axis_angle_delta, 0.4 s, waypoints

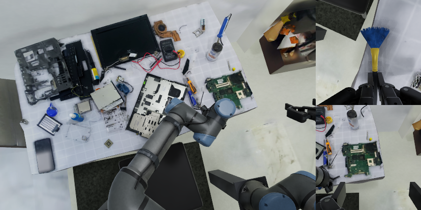R 371 -455 424, 49 -2 -87, -2 -100 1, 88. L 412 -244 29, -1 1 -100, 90 44 -1, 8. Camera 322 30 1111, 19 -4 -98, -19 -98 0

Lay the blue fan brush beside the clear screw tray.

left position: 0.0 0.0 3.0; rotation: -0.58 -0.10 -0.81 0.5; gripper: 0.0
